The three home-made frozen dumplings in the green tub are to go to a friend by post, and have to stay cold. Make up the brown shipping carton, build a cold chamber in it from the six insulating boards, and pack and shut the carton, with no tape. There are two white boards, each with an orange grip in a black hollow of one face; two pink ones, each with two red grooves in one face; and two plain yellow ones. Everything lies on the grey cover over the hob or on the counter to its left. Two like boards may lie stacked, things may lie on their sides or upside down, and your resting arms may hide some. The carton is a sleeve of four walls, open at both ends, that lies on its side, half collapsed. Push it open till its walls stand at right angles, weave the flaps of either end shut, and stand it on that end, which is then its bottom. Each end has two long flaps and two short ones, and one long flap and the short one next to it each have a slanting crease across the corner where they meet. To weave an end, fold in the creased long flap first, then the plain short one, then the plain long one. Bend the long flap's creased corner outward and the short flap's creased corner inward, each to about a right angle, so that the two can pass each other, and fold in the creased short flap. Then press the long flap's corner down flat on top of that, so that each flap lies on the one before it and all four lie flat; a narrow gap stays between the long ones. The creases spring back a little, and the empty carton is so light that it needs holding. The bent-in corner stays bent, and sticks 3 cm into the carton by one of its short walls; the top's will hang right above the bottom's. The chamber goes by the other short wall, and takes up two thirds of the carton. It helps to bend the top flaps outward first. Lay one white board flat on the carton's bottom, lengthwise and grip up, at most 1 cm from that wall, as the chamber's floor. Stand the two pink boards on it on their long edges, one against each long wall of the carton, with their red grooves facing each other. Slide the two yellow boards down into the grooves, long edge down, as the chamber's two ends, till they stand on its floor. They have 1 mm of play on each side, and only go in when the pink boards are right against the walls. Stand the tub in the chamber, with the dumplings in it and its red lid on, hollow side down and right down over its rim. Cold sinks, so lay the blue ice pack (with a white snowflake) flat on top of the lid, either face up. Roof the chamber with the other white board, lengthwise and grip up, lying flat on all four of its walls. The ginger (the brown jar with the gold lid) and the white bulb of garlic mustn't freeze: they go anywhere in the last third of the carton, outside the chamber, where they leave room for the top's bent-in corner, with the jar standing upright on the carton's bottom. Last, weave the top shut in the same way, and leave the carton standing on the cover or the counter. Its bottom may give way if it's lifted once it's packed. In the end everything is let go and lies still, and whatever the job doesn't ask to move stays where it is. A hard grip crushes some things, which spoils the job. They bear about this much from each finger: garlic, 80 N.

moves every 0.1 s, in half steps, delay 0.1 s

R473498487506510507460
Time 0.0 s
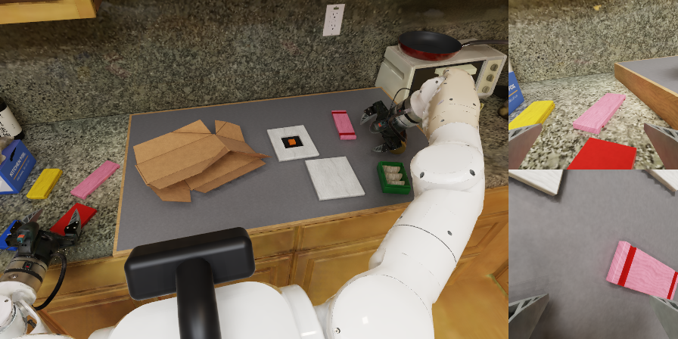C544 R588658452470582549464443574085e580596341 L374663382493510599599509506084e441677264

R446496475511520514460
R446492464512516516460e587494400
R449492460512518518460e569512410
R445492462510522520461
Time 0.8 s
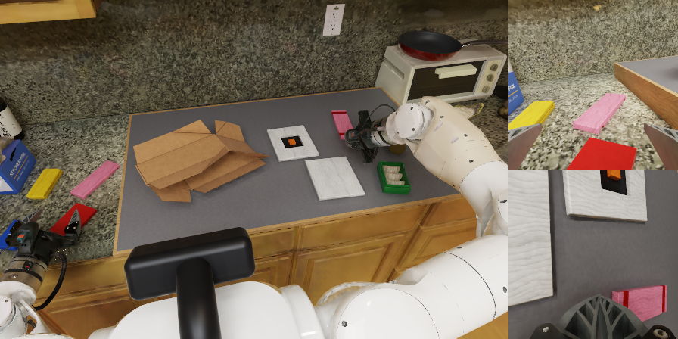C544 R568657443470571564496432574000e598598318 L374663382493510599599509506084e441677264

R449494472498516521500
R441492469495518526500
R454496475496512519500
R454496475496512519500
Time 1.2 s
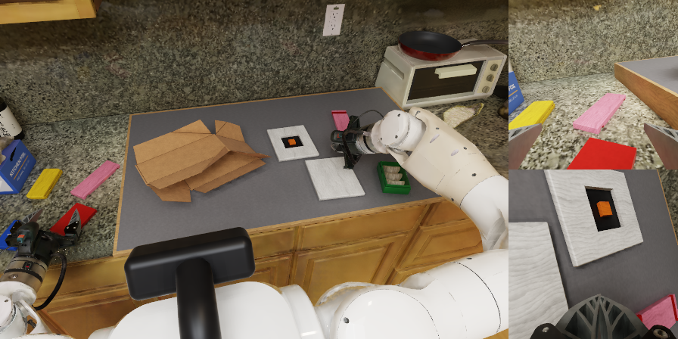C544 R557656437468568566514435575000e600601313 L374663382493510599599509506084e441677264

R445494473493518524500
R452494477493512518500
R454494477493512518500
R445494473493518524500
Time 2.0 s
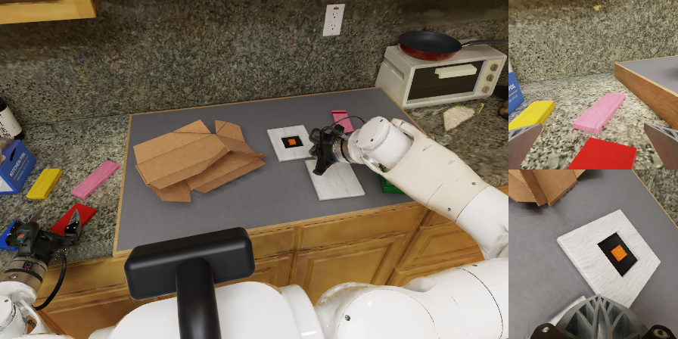C544 R538655428464564567548451573000e602603310 L374663382493510599599509506084e441677264

R456500474489512515500
R449498472482520520500
R429498464478518523500
R434498469477518519500
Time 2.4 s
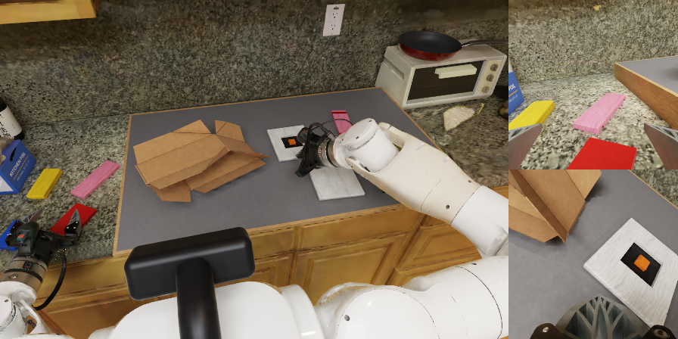C544 R528654422462566565563467570000e601602311 L374663382493510599599509506084e441677264

R459500480486508509500
R464498483488506509500
R463500481484512512500
R461498481484510510500
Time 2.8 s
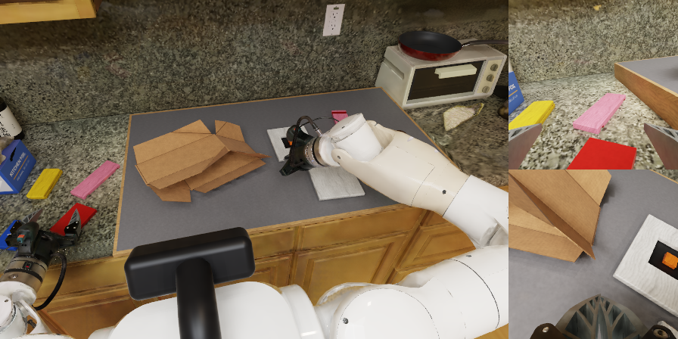C544 R520654418462570561573482566000e599600315 L374663382493510599599509506084e441677264

R475502489491504504500
R482500493493504504500
R482502492491506506500
R482500492493504504500
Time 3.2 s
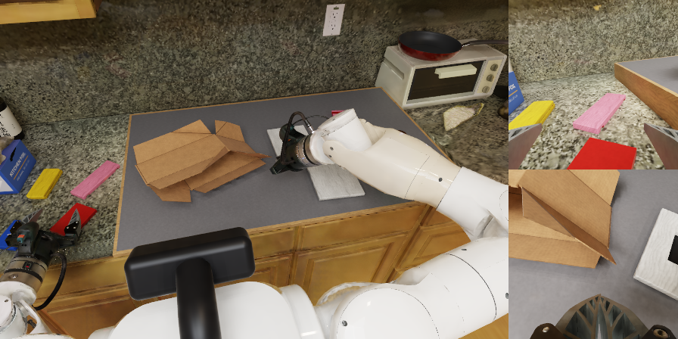C544 R515654415461573557577491564000e598598318 L374663382493510599599509506084e441677264

R486500493493504504500
R487500495493504504500
R487500497495504503500
R487500495495504503500
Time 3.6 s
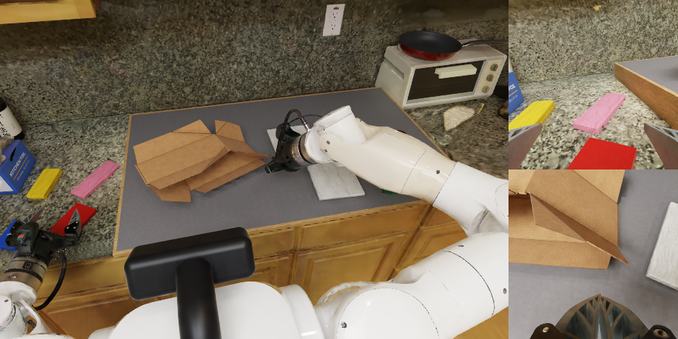C544 R512654414461574554579497562000e597596320 L374663382493510599599509506084e441677264

R489500494495504503500
R493498497e496486503
Re498488500
R496492503
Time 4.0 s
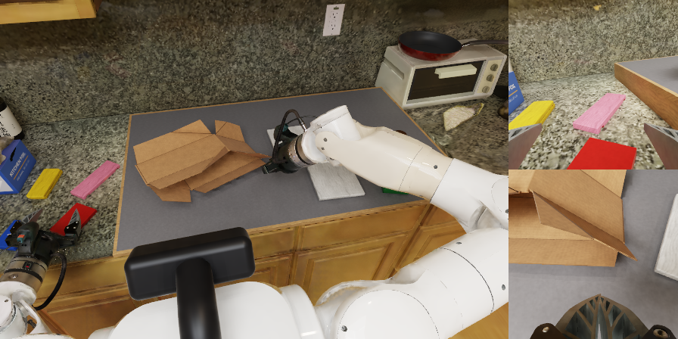C544 R511655413461576552580500560000e596595321 L374663382493510599599509506084e441677264

R496494503
hold
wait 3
R489524515
R475548528
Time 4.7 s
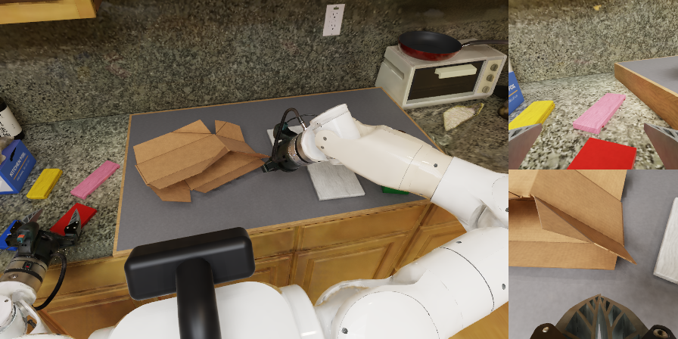C544 R510654414460575553580500560000e595594322 L374663382493510599599509506084e441677264

R483546516
R482536522500496498500
R478534541
R478532552502496502500
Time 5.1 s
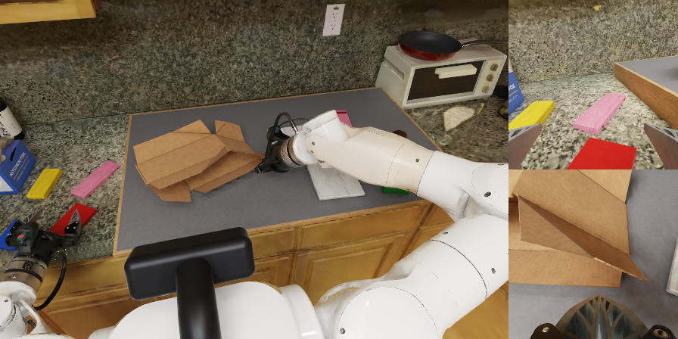C544 R506660420459574554580500560000e592593328 L374663382493510599599509506084e441677264

R477520556502492502500
R482512559502494502500
R480510559505494503500
R475508558505492503500
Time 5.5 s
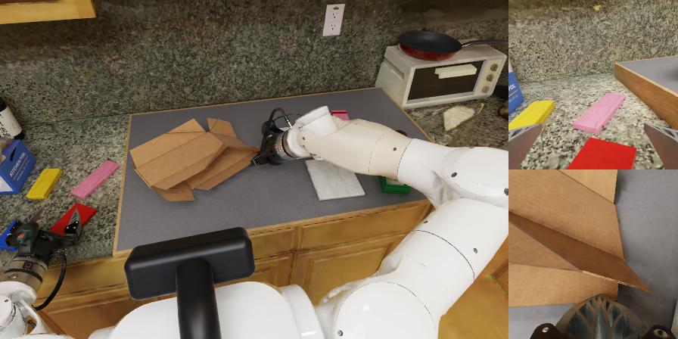C544 R502663431455572554577501563000e585592335 L374663382493510599599509506084e441677264

R473506559505492503500
R467504558505492503500
R464506554505492503500
R462506551505492503500
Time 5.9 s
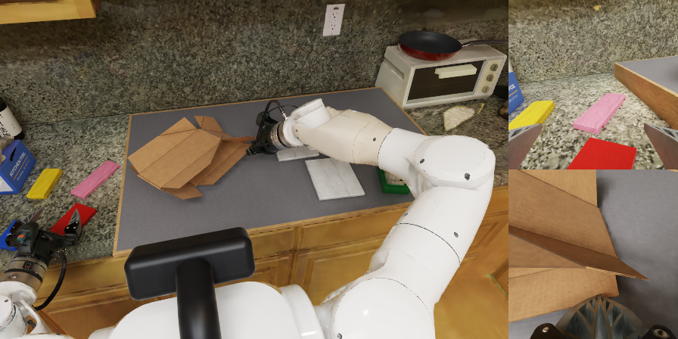C544 R496663443450568554574501567000e577592343 L374663382493510599599509506084e441677264

R459506549505492503500
R454506546505492503500 L515494501502512510500
R450508545505492503500 L531490500506524519500
R445508540505492503500 L535492499504530522500
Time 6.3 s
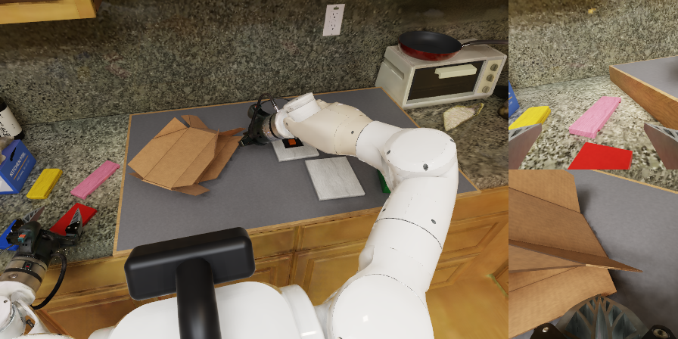C544 R489663454445564554570501571000e567594349 L377661382499507600599514500084e439677263

R445508538505492503500 L533496499504530522500
R443508532505492503500 L531490500505528523500
R446508527505492503500 L533490499504528522500
R449508521503492504500 L535486501506530521500
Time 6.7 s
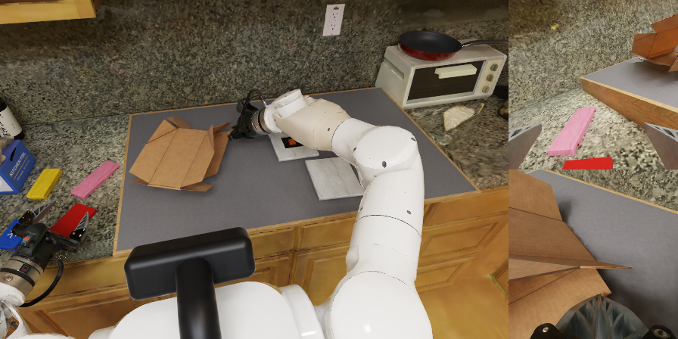C544 R479663462440560553567500574000e556598355 L384659382519505598593530481084e430677261

R453508518503494504500 L535488503507530523500
R455508518502494502500 L535490503505530523500
R454508516502494502500 L535488501504530522500
R495490503 L531488502506528521500e438480495
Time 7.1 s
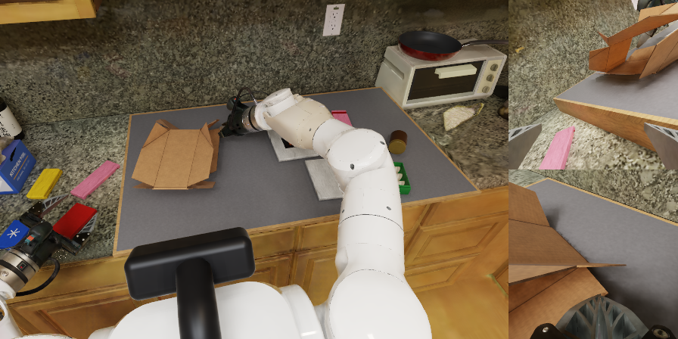C544 R470663466437557552564500577000e548601357 L392657382539505592581546463084e420675262

R534474487 L529490502506524519500e434476489
R553470491 L523498501501518514500
R564466493 L524498499501518514500
R561468481500498500500 L529492500506522517500
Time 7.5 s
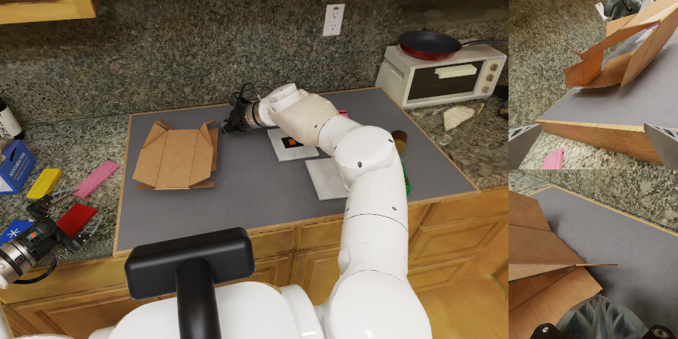C544 R474658464435557551562500578000e551598356 L398655382552508585568557453084e409671262

R556468484 L523490501505520513500e443468491
R551474471502492500500 L521492502503518514500e436462487
R540478447500482500500 L524502497502520518500
R542476448500484500500 L526500499501520514500
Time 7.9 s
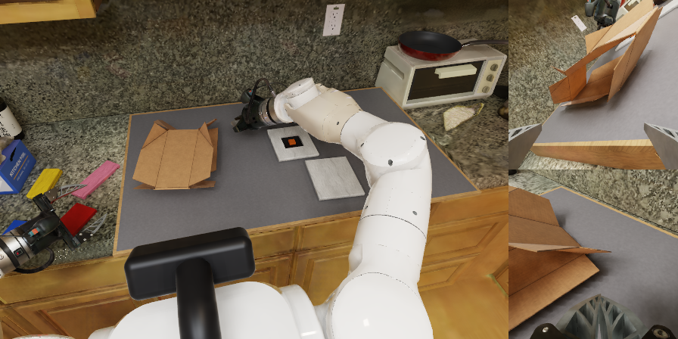C544 R482653458432557547557500582000e561594353 L402653382563511577553566447084e399665262

R538478447500484500500 L523492501503520514500e450462506
R530480437500478502500 L523490501505520515500e443454502
R527484435500478502500 L522496499501520516500
R530484437500478500500 L525496501503520516500
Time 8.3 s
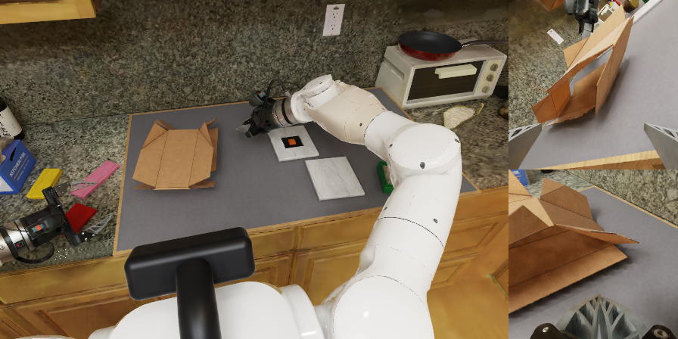C544 R487648446426556536544500590000e570591347 L408651382572516568538572442084e390659264

R527482435500478500500 L525492501505520515500e459456517
R526482439502478502500 L523492501503520516500e453448512
R525484435500478502500 L520498500502520518500
R527486435500478500500 L522494499503520516500
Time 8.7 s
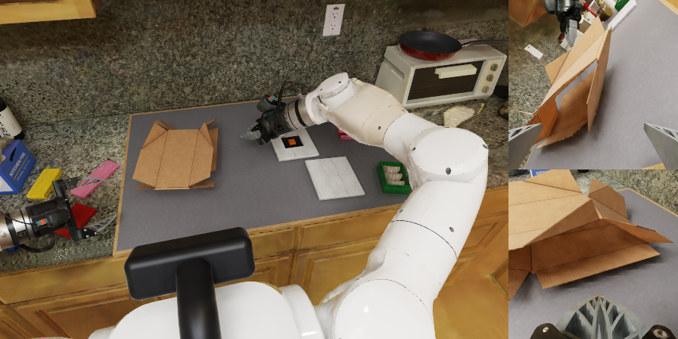C544 R491645432420556523528500596000e576589343 L412650382579523557521577440084e383651267

R524484440500480500500 L522492499503518514500e472458520
R517490464500488502500 L513494501502512508500e469456507
R514494470500490502500
R514496469500490500500 L500504500
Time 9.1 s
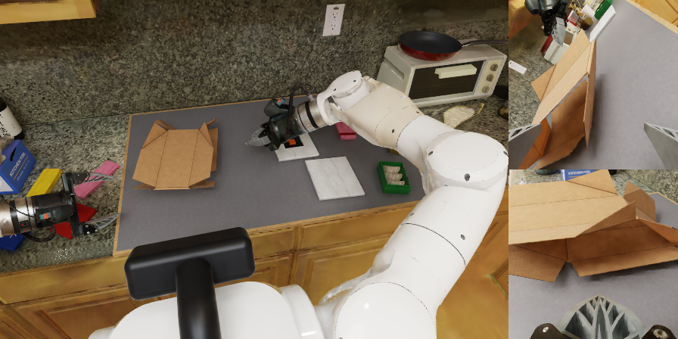C544 R495642422418555513515500599000e580589339 L416649381582528549509579440084e378644271

R512494469500490500500 Le485478489
R509494476500492500500 Le483472487
R508498480500494500500 L500506498
R509498484500494500500
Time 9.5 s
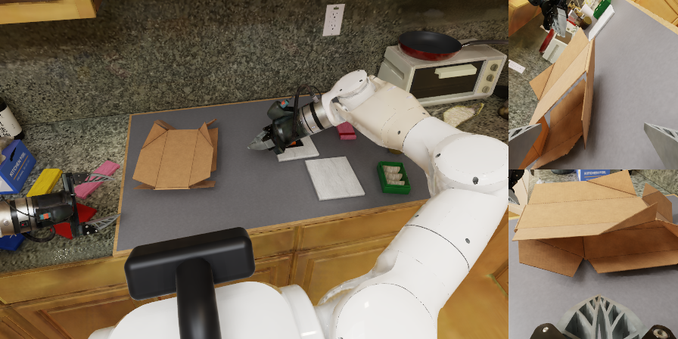C544 R496641416417555507509500600000e582589338 L416649381582529549509579440084e376641270

R509500486
R508498488500496500500
R507498486 Le488478490
R505500487500496500500 Le488478490
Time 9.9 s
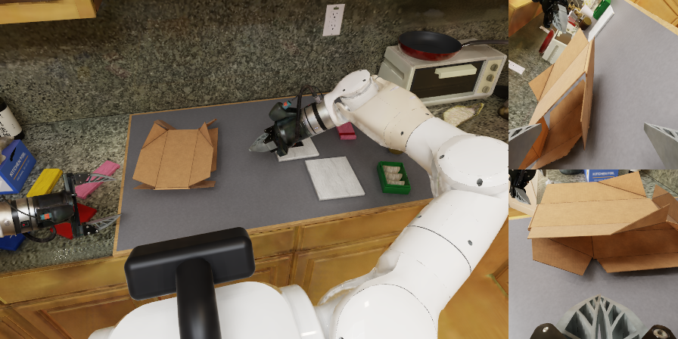C544 R497640413417555504505500600000e583589337 L416649382582528549509579440084e376641270

R506500491
R504502497
R504502499
R502502500
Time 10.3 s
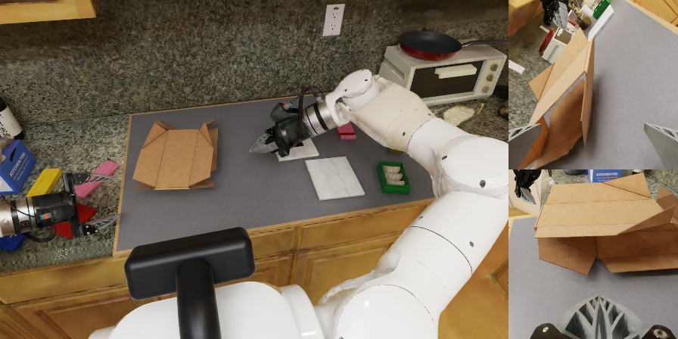C544 R497640412417555503504500600000e583589336 L416649381582529549509579440084e375639269

hold
R502504500
hold
hold
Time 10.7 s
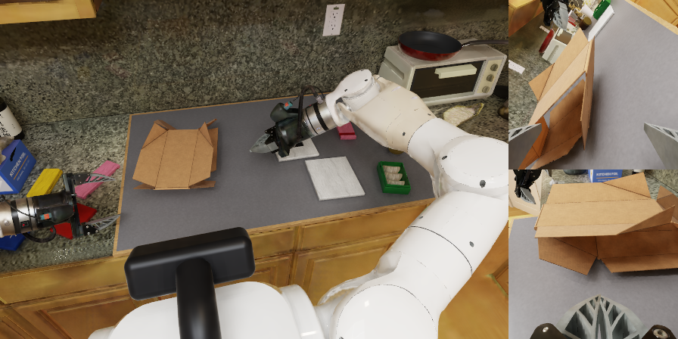C544 R498640412417555503504500600000e583589336 L416649381582528549509579440084e375639269

hold
L500498500500500500460
L500498500500500500460
L500500500500500500460
L500500500500500500464
